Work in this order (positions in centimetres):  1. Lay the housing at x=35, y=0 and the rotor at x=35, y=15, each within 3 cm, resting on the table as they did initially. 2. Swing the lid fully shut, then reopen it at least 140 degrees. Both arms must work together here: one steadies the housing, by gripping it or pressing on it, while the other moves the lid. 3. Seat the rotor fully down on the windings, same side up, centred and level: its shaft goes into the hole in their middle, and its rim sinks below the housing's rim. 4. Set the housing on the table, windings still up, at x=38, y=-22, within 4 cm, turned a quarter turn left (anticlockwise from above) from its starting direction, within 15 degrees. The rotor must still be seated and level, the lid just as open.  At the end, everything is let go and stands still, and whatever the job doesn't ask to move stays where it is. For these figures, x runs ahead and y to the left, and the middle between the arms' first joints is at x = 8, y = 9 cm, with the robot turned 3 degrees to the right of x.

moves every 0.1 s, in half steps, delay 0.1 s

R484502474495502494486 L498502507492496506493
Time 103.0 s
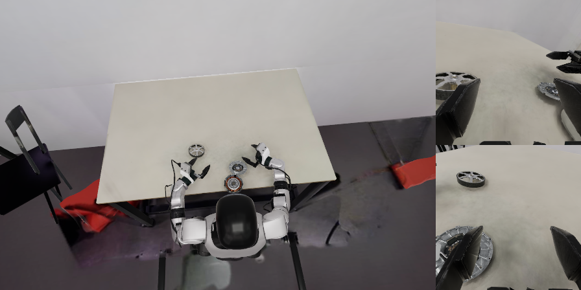C561 R531765384422525558560502580083e562747310 L477758367559505580578472444083e455754284

R470502450490506488486 L494506512483492511493
R457496434487506484493 L495506517480492514500
R453488435489504483485 L494504518479492515493
R453492433488506482485 L494504518479490515493
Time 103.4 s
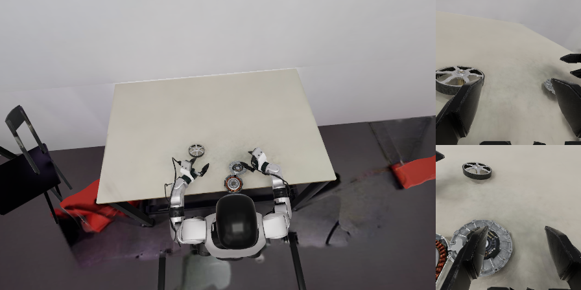C561 R526766375426534558563503578066e564751303 L475759369555516582582472450075e454754286

R456496430486506483492 L495504517479490515500
R458500429485506481485 L495506517479490515493
R459502428485506481486 L494506518479490515493
R460504429485508481493 L494508515477490513500
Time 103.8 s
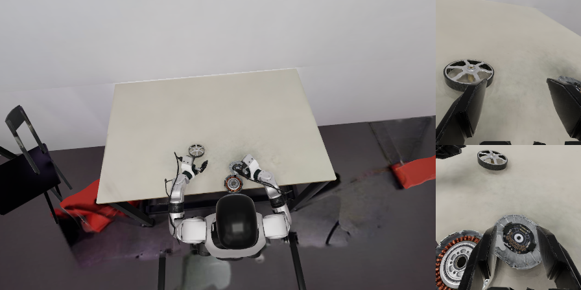C561 R517765362433548557566503575042e562754297 L474760373546533582588475461064e452752291

R462506428485508481485 L493508513476490515492
R464508427484508480486 L491508515477490516493
R465512425484508480493 L491508515477490516500
R468516426489506483485 L491510515477490516493
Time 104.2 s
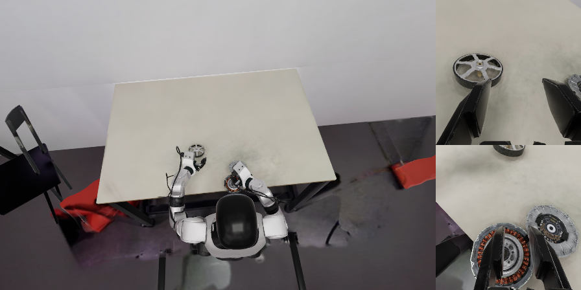C561 R510765351439557555569503573028e557756296 L473761375538546580592478468057e452750297

R482510450487506484485 L493510508482494509493
R478506448486506483493e520482540 L493510508482494509500
R460500435479502484500e500484551 L493508511482492512500
R464500434477500490500e499488537 L496504511486494509500
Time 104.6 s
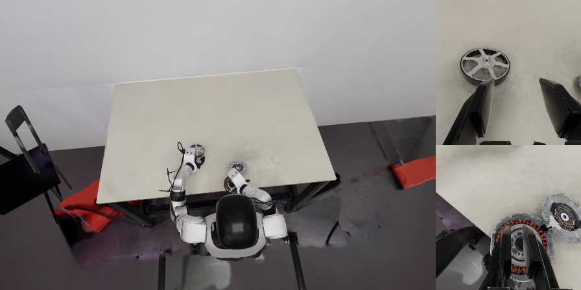C561 R506767344450565557573496568014e554756297 L471762378530558576595483475051e454747304

R481506445481500495500 L492510512482490512493
R490520462486496501500 L490510519475488517493
R497522484493498501500 L486510524468484524489
R500510497e523494502 L482518522463482525492
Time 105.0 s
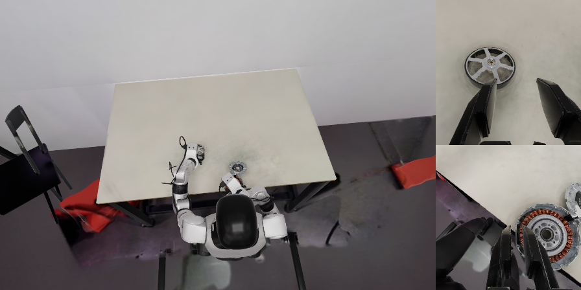C561 R504769338451570552573500568014e554755300 L471763381522567571597487481043e456743311

R499504498e531488513 L480522519463482525489
R494504492 L480520519463482525493
R488502489495500504500 L480518516466484525490
R494502492 L483516514469486522493e523426541
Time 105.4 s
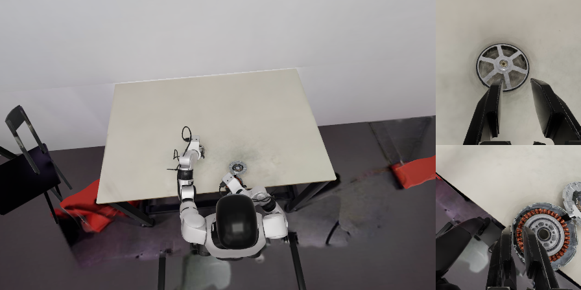C561 R504769338451569553573499568014e558754301 L468765386504584555600499494028e462731322

R499504496e527486511 L483514511475488520500e521428532
R500506497e534482516 L492514506485494510500
R497502497 L494514502494496505500
R495498497 L500512503
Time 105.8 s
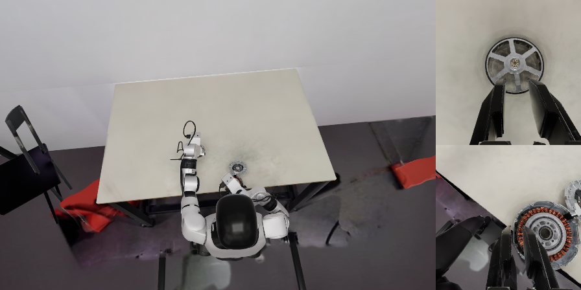C561 R504770337452570552573499569014e560753302 L465768386494589545600507499024e465723327

L502504506
R505500503 L504500505
Re513490507 L502494506
Re512492506 L502492506
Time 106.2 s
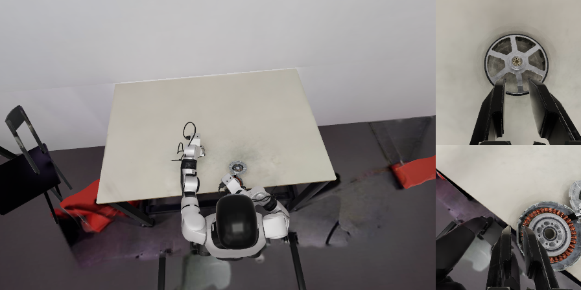C561 R504770337451570552573500569014e561752302 L465770386493589545600507500024e465724326

L502492506
L502490506
L502490506
L504492505
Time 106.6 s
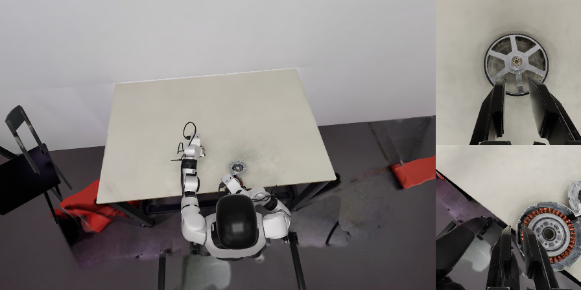C561 R504770337451570552573500569014e562752303 L465770386493589544600507500024e465724327

L503494503
L501496502
hold
hold
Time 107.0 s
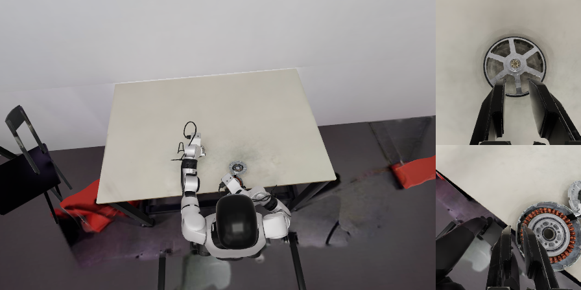C561 R504769337451570552573500569014e562752303 L466769387493589545600508499024e466723327

hold
hold
R500508500 L500506500501502502500
R500514500 L502512499503504503500
R503518503 L503518497503506503500
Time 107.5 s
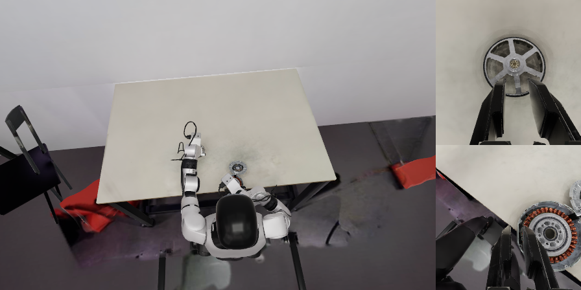C561 R503770337451571551572501569014e562752303 L466770387493589546600508499024e465724326

R502514506 L500516497
R502514506 L500516497
R503518503 L499518496
R505520503 L496520495
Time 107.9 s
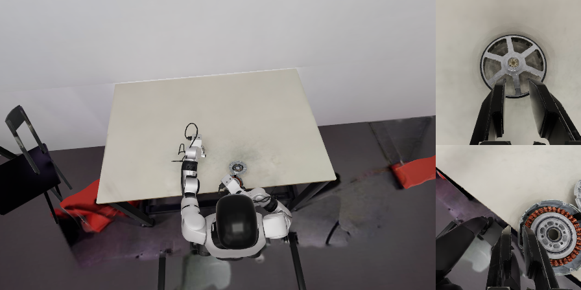C561 R503773337450570551572501569014e563752301 L466772386493588547600509497024e465726325

R504512505 L500514497
R504506505 L500508497
R503504503 L499506498
R503504503 L499506498
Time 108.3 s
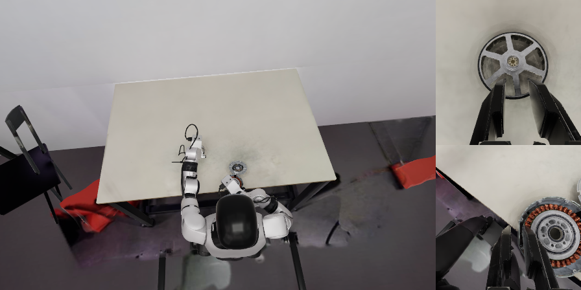C561 R504774337451570551572500569014e563752301 L466773387494588547600509497024e465727325

R503504503500502500486 L497508497497500500476
R503504503500502500486 L497506497500500500476
L499504498500500500490
L499502498500500500493
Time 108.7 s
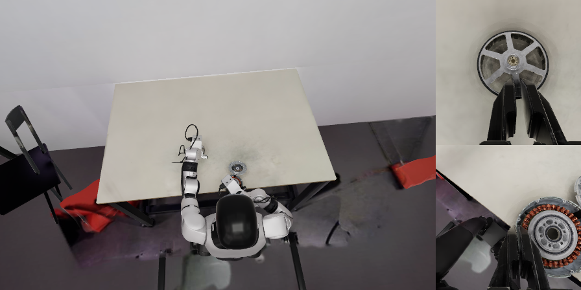C561 R504774337451570552573500569002e563752300 L466774386494588547600509496008e465727325

L497502497497500500493
L497502497498500501494
L499502498
hold
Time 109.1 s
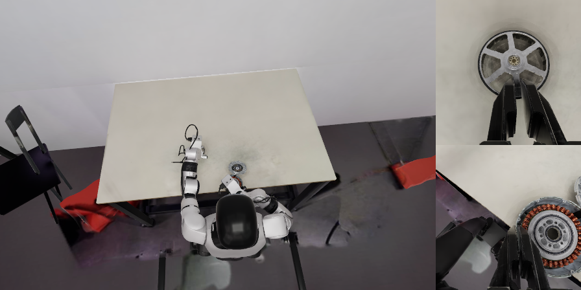C561 R504774337451570552573500568002e563752300 L466774386494588547600509496007e465727325

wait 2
R503488500 L502486493500502500494
R503474500 L504470486499506498494
R529474510500486500498 L514468466502518499494
R551476525503474503498 L521470450503528497494
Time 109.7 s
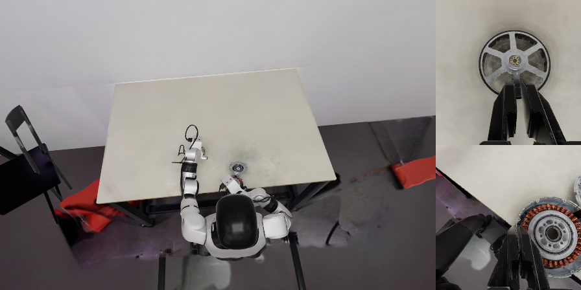C561 R505774337451572548571501571002e566750301 L466772383495589545599509492007e462729323

R548476531507478505498 L523478455504526499494
R543476534508476507498 L533476455505532496494
R547476536508472509498 L543482445503538495494
R546478537508478507498 L532486451503532495494
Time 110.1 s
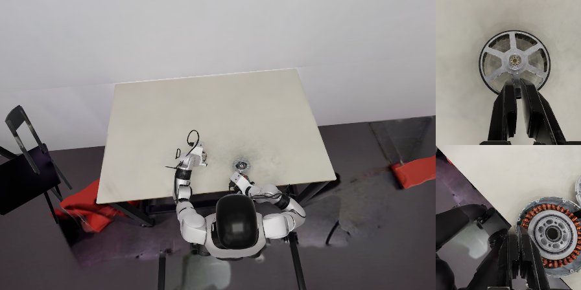C561 R517773340443573537558503582002e576742301 L468769373501589546596511476007e455732318

R522482531509488505498 L546488445502534493494
R500482518508492509498 L539490437502536493494
R497484518508496507498 L528492452502528496494
R498496517509498505498 L532494451503530495494
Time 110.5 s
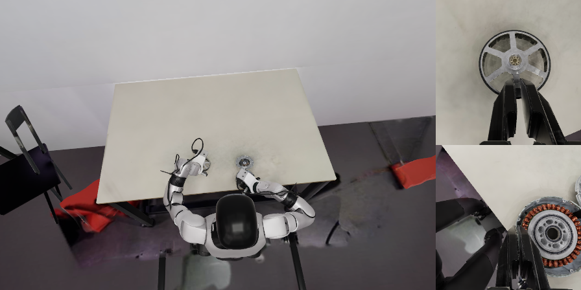C561 R521773342440572535553503584002e581737300 L473769362512589544589510456007e447733313

R496506514508500504498 L533498442503534495494e464492468
R497506513507500502498 L523498453503526495494e465486472
R499502508 L530496458502524493494
R504502505 L533500458501524492494
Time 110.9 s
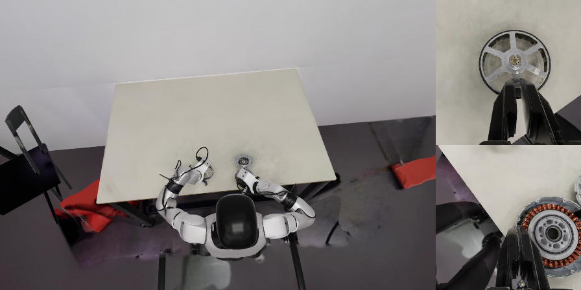C561 R520774344438570537553502585002e581737300 L476770354518589542581511443007e442732309

R505502503 L524500457501524494494
R504502502 L514496476503514495494e477480485
R504502502 L509498485505510496494e477474488
R504502502 L511502486502508496494
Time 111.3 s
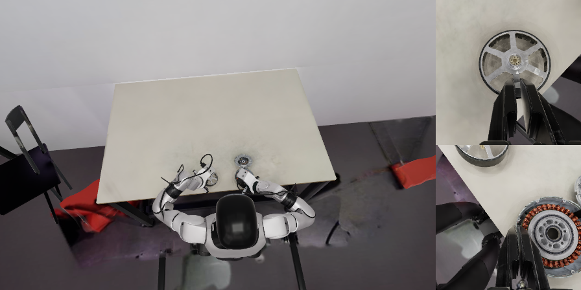C561 R520774344438569537553501585002e581737300 L479771347524589538573509432007e439731306

R504502502 L520500484502510493494
R504502502 L509498492503506495494
R504502502 L503498495505504496494e487482490
R504502502 L501502502e489482493
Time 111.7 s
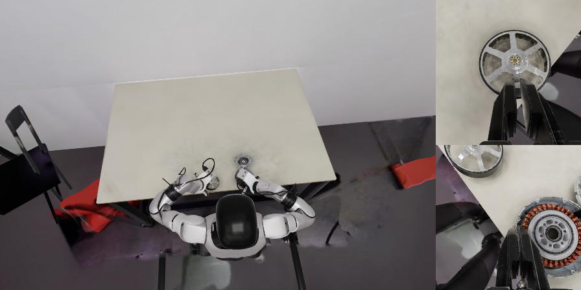C561 R520774344438569537553501585002e581737300 L482772343529589535568507427007e437729304

R504502502 L503508503
R504502502 L508510507
R504502502 L500504510
R504502502 L497504505
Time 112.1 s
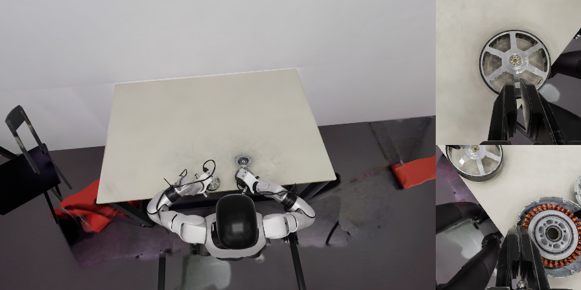C561 R520774344438569537553501585002e581737300 L483773343530588537567508426007e436727303

R504502502 L497504503
R504502502 L496502501
R504502502 L496502501
R504502502 L496504501
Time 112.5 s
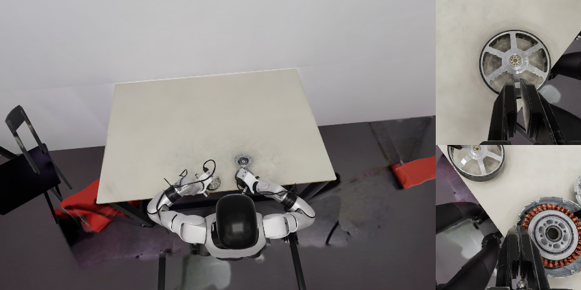C561 R520774344438569537553501585002e581737300 L483773343530588537567508426007e436727303

R504502502 L496502501
R504502502 L496502501
R504502502
R504502502
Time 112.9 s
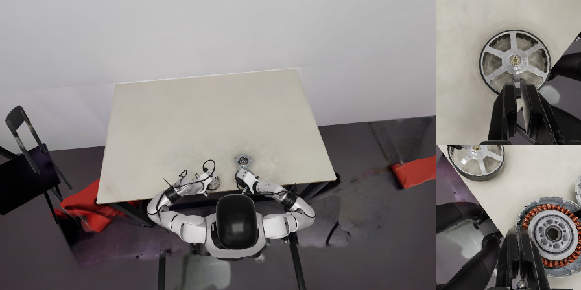C561 R520774344438569537553501585002e581737300 L483774343530588537568508427007e436727303

R504500502
R504502502
R504502502
R504502502
R504502502500502497514 L500500500498502501514
R504502502500502497512 L500500500498502501512
R503498503502502499508 L501498502502502499508
R505498503 L506492508505500496500
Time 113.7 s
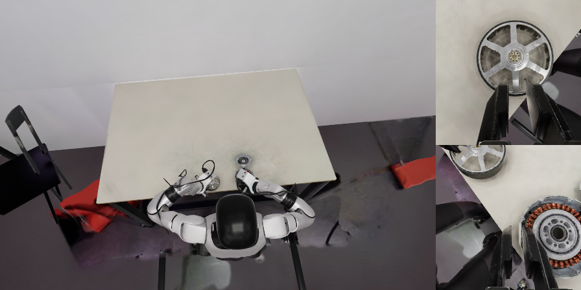C561 R519774343438570536552502585013e581737300 L481775342528589535568507427017e436728303

R505498503 L506492508
R503498503 L504494505
L503494503
L503496503
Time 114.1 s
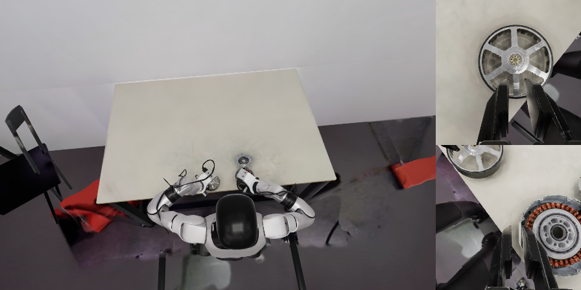C561 R520774344439570537553501585013e581737300 L482774343529589536568507427017e436727303

R501478502 L501478502
R500458500 L501458502
R508460509493508513500 L519458498
R514472517489518527500 L536468497497502500500
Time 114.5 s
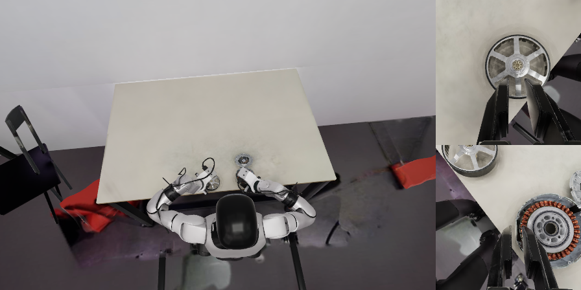C561 R522772344442572538555500584013e582736300 L483769344530588538568508427017e436726304

R526484528485528533500 L546486493496506495500e518490532
R526482535488528536500 L546498491498510494500e513492523
R527480537488528536500 L551506492500514490500
R530482537488530536500 L555506491500518487500
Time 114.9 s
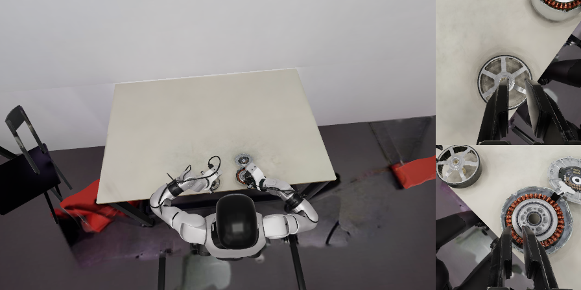C561 R529771349438566542568519571013e583736296 L492766343536586536564506423017e439725310

R529482539488530536500 L552504497503518487500
R527482537488530536500 L550504498504518489500
R524482539488530536505 L553506498506518488500
R523484538488530536505 L553506498506518488500
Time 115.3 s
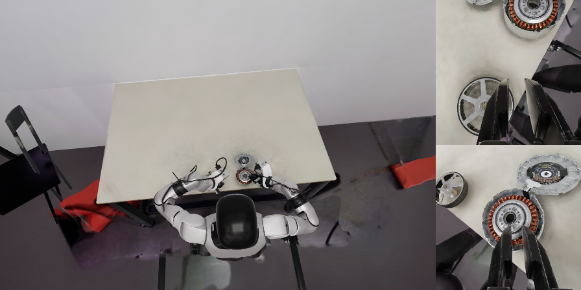C561 R534771353436560547574535557014e583737294 L501766343546583533556502417017e442727312

R520486540488532536509 L553504498506518488500
R518488542488532536507 L552506497504518489500
R514490543486532534512 L553506498504518489500
R512490544486532534509 L551506500504516489500
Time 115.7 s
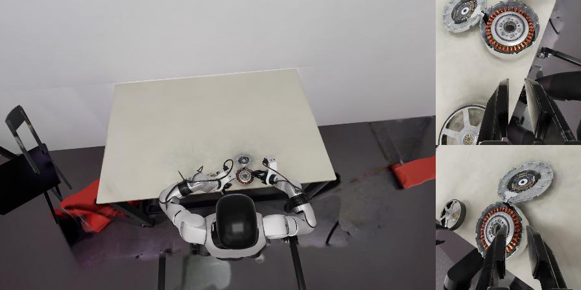C561 R538771359435554554576554537026e581739294 L511767342556577529546500411017e446730314

R510490541486528534511 L552506501506516488500
R509492539486526534507 L552504501506518488500
R506494536482522535508 L552504501506518488500
R502496532482518535505 L550504501504516489500
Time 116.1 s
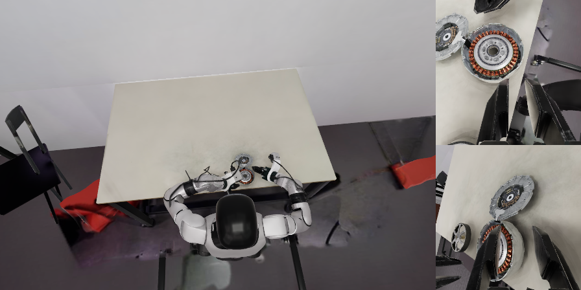C561 R540772366436548560568571516040e579742297 L522767341566571524535499406017e451733316

R502494522487510526500 L532504502504512492500
R498494517490506523500 L527504501503510495500
R496492514492502522500 L526502500503510495500
R493494513490502523500 L527502501503508495500
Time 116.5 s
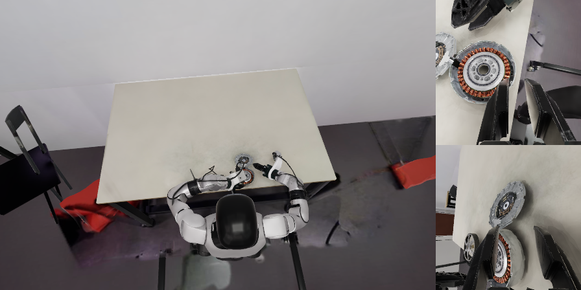C561 R541773368433546559560580506043e577742300 L528768341571567520529498404017e453734317

R492496509491502520500 L521502501503508495500
R492494509495502517500 L516502500502506496500
R490492510494500518500 L508506501
R490492513492500522500 L506510501
